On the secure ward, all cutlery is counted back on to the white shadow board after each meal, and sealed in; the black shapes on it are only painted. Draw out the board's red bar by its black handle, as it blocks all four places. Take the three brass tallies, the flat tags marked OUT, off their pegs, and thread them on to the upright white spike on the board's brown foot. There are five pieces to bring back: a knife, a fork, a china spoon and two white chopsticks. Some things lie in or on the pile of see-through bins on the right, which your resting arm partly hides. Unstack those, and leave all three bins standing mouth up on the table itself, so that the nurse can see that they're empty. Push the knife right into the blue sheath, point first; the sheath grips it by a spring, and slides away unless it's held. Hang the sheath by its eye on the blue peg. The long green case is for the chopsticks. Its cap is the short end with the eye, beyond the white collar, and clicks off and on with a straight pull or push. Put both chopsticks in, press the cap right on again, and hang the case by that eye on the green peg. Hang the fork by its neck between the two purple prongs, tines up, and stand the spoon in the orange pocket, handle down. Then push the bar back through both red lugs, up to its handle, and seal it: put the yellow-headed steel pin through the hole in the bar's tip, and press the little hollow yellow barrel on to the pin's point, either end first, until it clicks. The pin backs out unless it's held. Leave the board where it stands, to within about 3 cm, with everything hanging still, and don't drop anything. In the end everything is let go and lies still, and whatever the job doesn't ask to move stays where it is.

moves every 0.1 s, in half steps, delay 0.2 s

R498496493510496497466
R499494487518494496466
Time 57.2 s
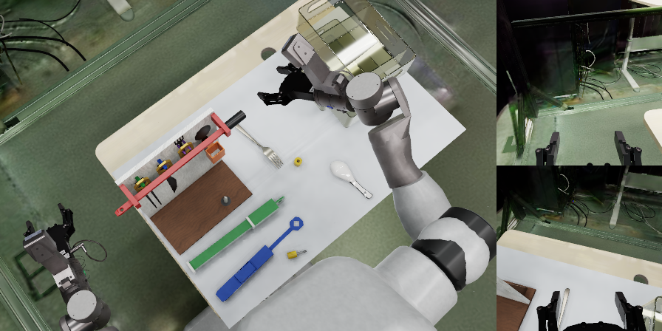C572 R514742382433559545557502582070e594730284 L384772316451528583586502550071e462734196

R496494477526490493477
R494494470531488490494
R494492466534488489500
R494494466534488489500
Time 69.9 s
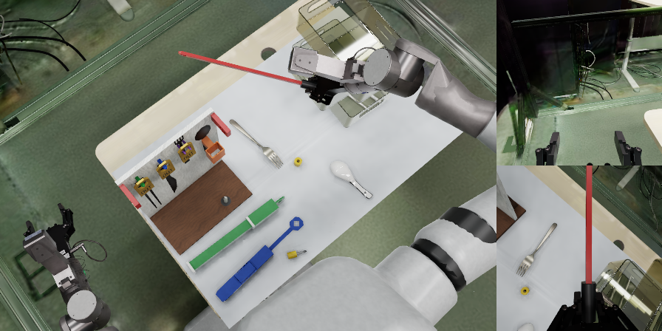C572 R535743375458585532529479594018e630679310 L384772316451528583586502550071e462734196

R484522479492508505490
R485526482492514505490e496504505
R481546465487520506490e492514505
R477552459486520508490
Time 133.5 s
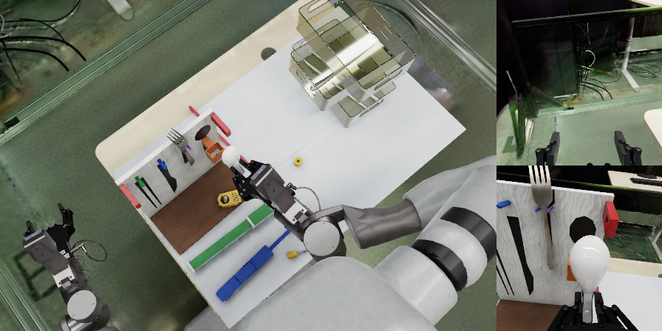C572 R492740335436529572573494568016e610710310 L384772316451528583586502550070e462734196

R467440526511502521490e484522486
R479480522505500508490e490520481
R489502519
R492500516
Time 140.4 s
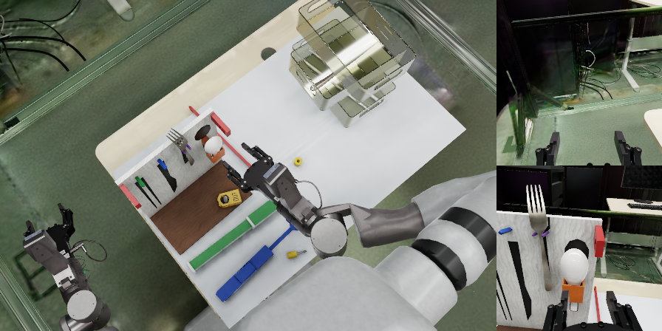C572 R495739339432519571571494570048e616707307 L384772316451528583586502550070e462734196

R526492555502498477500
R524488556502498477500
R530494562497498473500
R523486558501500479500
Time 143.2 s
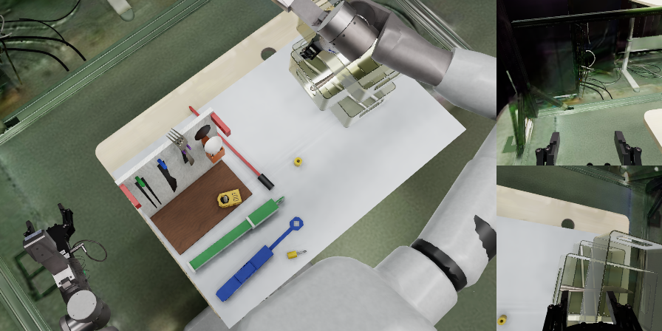C572 R540733399492590543570474567048e614672331 L384772316451528583586502550070e462734196

R530480516485516511500
R531492509482516513500
R535500509480518514500
R526498510486512510500
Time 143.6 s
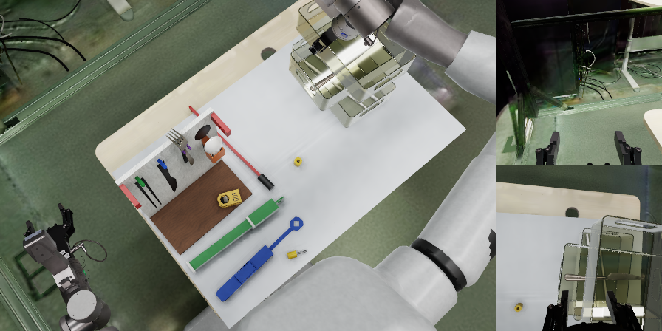C572 R546732400489595530578489562048e615666331 L384772316451528583586502550070e462734196

R513502511494506504500
R505508508499504504500
R503516503497504503500
R506516502
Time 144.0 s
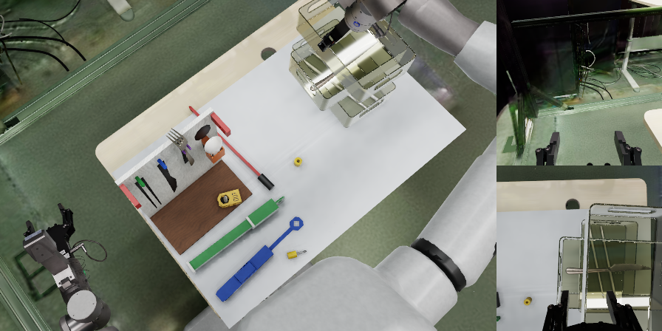C572 R550734401486596524582498558048e615663330 L384772316451528583586502550070e462734196

R506516502497502501500
R504514501
R504514501497502501500
R504514501
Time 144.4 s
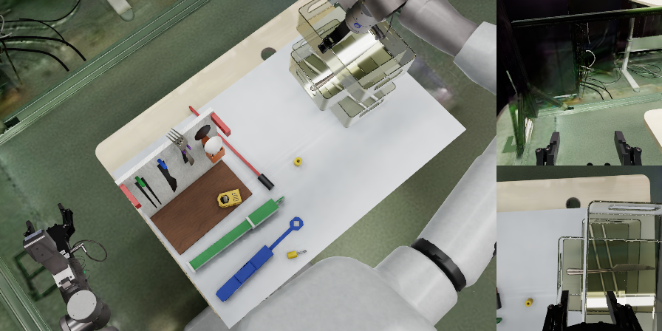C572 R551737401485596523582499557048e615663330 L384772316451528583586502550070e462734196

R504508501
hold
hold
hold
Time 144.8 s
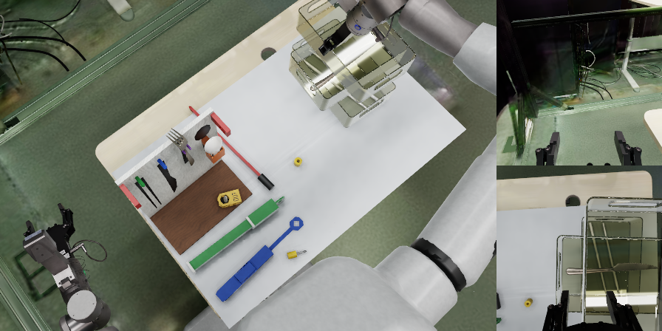C572 R551738401485596522583500556048e615663330 L384772316451528583586502550070e462734196

R499506502499502502480
R497510503500504500480
R499512502500504500487
R496512500
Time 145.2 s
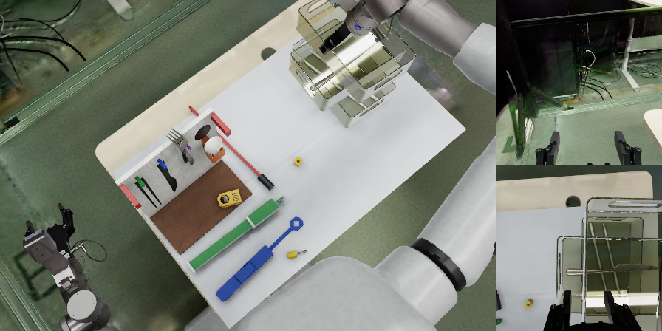C572 R551739402485596522584501555031e615663330 L384772316451528583586502550070e462734196

R497514501
R497512501501502498500
R498512499
R498514499
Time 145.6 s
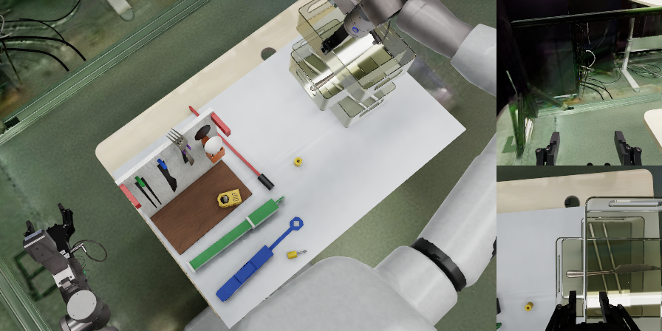C572 R551741402485596522584500554029e614664331 L384772316451528583586502550070e462734196

R499512497
R498512499
R497512501
R498512499
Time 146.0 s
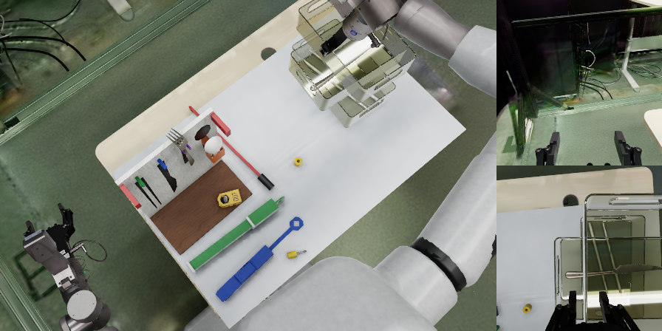C572 R551743402486596523584500554029e614664331 L384772316451528583586502550070e462734196

R500512500
R500514500
R500512500e496490505
R500508500e497490503
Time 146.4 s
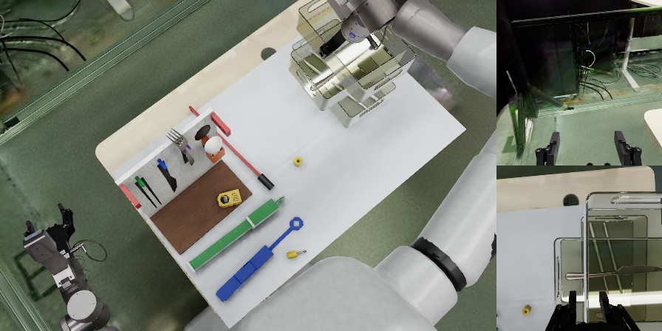C572 R551746402486596523584500554029e614664331 L384772316451528583586502550070e462734196

R499496504
R496494505
R497498501
hold
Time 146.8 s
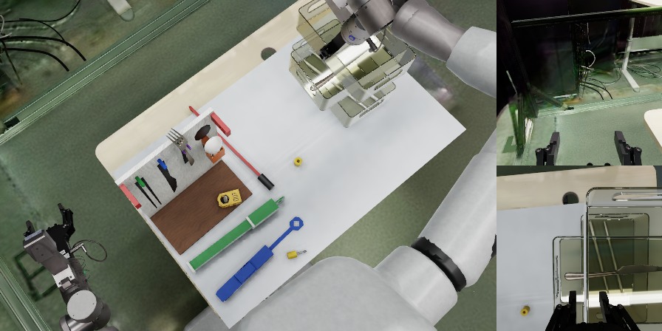C572 R551747402486596522584500554029e613663332 L384772316451528583586502550070e462734196

R497498501
R497498501
R497498501
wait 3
R500498500500500500471
R500500500500500500471
R500500500500500500483
hold
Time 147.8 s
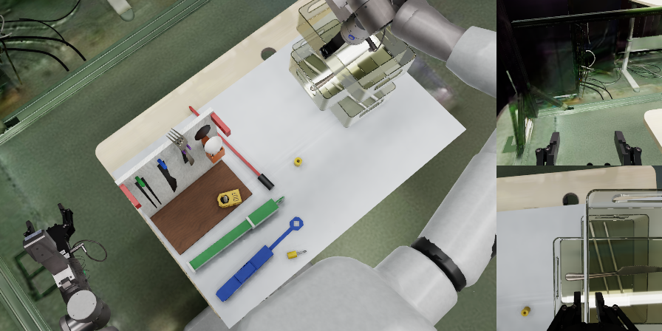C572 R551747402486596523584500554003e613663332 L384772316451528583586502550070e462734196

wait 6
R507480494500496500498
R514458486500494500498
R529464473501488503498
R540480462503480503498
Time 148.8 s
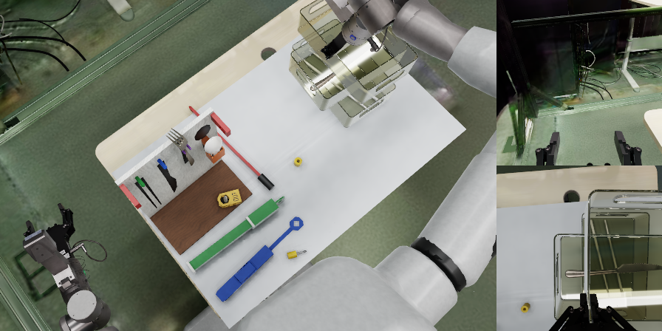C572 R552744399486597521583500556003e616663329 L384772316451528583586502550070e462734196

R553494449500478500498
R530494471500488500498
R529492473502488501498
R538492461504480501498
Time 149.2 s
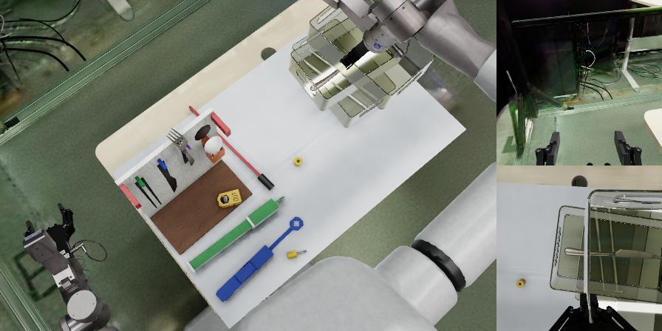C572 R560743391483597519575501566003e624665320 L384772316451528583586502550070e462734196

R553494449502478501498
R554496452501474503498
R555498455500470500498
R547500466501478498498e522474457
